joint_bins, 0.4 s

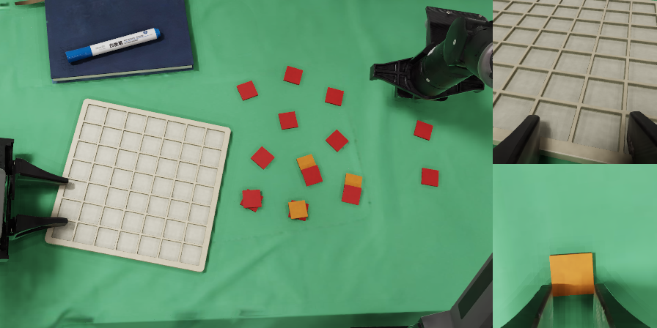R joints -10 119 -69 0 32 -4, 402 -375 14, 19 -1 -98, -11 -99 -1, 23. L joints 12 137 -36 97 -68 8, 226 146 16, 3 -93 -36, -100 -3 1, 50. Camera 2 -6 865, 31 -12 -94, -4 -99 11

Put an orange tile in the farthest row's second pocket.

177 114 137 117 140 189 32 128 128 128 128 128 128 129
